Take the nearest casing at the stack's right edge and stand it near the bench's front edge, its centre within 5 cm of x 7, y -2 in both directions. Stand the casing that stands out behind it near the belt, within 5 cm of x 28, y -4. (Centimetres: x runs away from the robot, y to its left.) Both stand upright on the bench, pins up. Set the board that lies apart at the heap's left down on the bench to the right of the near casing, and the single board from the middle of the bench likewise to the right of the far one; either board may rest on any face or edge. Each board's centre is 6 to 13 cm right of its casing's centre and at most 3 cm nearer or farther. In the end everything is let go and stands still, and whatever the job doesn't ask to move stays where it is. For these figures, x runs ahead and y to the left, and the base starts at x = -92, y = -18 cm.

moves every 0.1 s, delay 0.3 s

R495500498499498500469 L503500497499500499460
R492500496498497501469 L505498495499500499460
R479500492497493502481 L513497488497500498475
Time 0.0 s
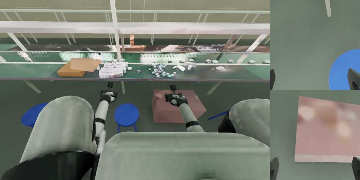C546 R588657382514565574598481498089e576604265 L443653387485563576597525499089e455603268

R470501488495489502500 L519499481495500496500
R465503484493488503500 L523499477494500495500
R467503483493488503500 L521498476494500496500
R472502486495490502500 L519498479495500497500e512508486
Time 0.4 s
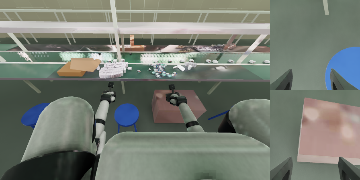C546 R580655381507567574598482508057e577604264 L448652383488567574598520497049e456605266

R471503486495490502500 L519498478495500497500e514508486
R469504485494489502500 L524499476494500495500
R471502486494490502500 L522498479495500495500
R472501487494490502500 L523498479495500495500
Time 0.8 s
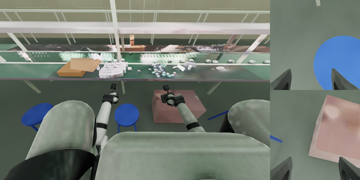C546 R567655377494572569596485523057e579604262 L456651374492573568599515496049e458607260

R469498489495489503500 L523498477494500495500
R471497490496489503500 L522497479495500496500
R472498489495490502500 L520497480495500496500
R474499489495490501500 L518497481494500496500
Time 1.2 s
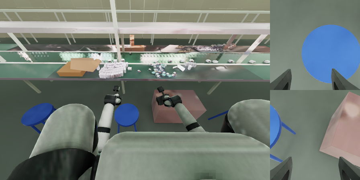C546 R553656372481576562592491539057e581603262 L465651365498579561599508494049e462609256

R474498491496491502500 L516496484495500496500e515503495
R485498494497494501500 L511496490497499498500e514503496
R489498494497495501500 L509494493
R489498494497495501500 L507491494
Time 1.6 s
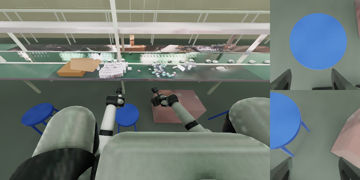C546 R541655368471579555586496551057e582601264 L472650357502583555600502493049e466611253

R489498495497495501500 L504489495500499500500
R492498496497496501500 L503491496
R494499496497497501500 L502493496
R497495496 L502492498
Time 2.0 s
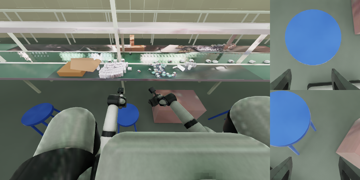C546 R536654366467580550582498557057e583600266 L475647355504584554600500493049e469611252

R497491496 L501490499
R499493497 L499492500
R501497499 L499495501
R502502498 L500498501
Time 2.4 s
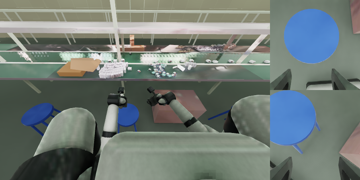C546 R534652366465580548581500559057e583599267 L476645353504585553600500493049e469611252

R502502498 L500498501
R502501498 L499498500
R502501498 L499498500
R502502498 L499498501
R502502498 L499497501
R502501498 L499498501
R502501498 L499498501
R502501498 L499498500
R502502498 L499498500
R502502498 L499498501
R502501498 L499497501 B505500500
R502501498 L499498501 B510499501
R502502498 L499498500 B515499501
R502501498 L499498500 B518499502
R502501498 L499498501 B519499502
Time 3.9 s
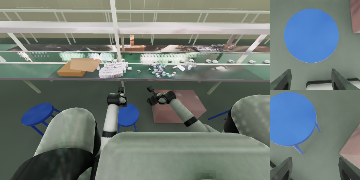C546 R533651366465580548581500559057e583599268 L476644354504584553600500493049e469611253

R502501498 L499497501 B519499502
R502502498 L499498501 B519499502
R502502498 L499498500 B519498502
R502501499 B520498502
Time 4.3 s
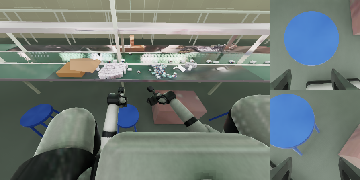C546 R532650366464580548580500560057e582598268 L475643354504584553600500493049e468610252

R501501499 L499498501 B520498502
R501501499 L499498501 B520498502
L499498501 B520499502
L499498500 B519499502
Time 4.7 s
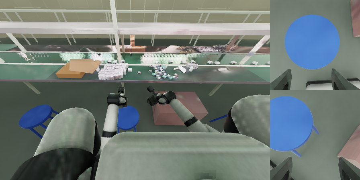C545 R538648366465580548581500559057e587596268 L480641354504584553600500493049e473608252

B519499502
B519499502
B519498502
B520498502
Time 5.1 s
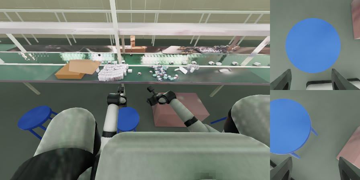C546 R531651365464580547580500560057e582599267 L473644352503584553600500494049e468611250

B520498502
B520498502
B520499502
B519499502
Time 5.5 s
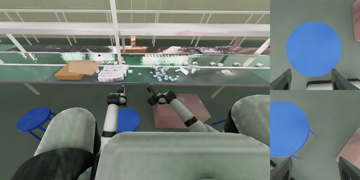C546 R531651367465581548581500559057e580599269 L473643355503584554600500493049e466611253

B519499502
B519499502
B519499502
B520498502
